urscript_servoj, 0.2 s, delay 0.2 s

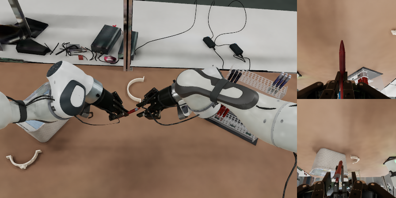R joints 11 9 24 -118 63 138 77, 484 -57 300, -3 75 -66, -100 -4 1, 44. L joints -12 19 -33 -111 -39 150 -101, 491 2 266, 2 -64 -77, 100 3 0, 8. Camera -10 -6 1097, 57 -9 -82, -3 -100 9
servoj([0.1860, 0.1628, 0.4128, -2.0644, 1.1015, 2.4032, 1.3517]) # right
rq_move(128) # right
servoj([-0.2176, 0.3392, -0.5687, -1.9435, -0.6770, 2.6135, -1.7593]) # left
rq_move(230) # left

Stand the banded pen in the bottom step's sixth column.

servoj([0.1803, 0.1849, 0.4219, -2.0498, 1.1130, 2.4167, 1.3314]) # right
rq_move(127) # right
servoj([-0.2172, 0.3400, -0.5687, -1.9435, -0.6770, 2.6133, -1.7592]) # left
rq_move(255) # left
